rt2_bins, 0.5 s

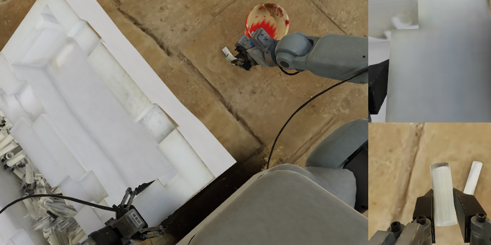R 397 -416 167, 47 14 -87, 27 -96 -1, 19. L 179 54 492, -2 -92 -40, -100 3 -2, 82. Camera 143 30 1331, 16 -14 -98, -65 -76 0

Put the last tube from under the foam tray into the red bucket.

0 135 78 142 126 131 134 255 128 128 128 128 128 128 76
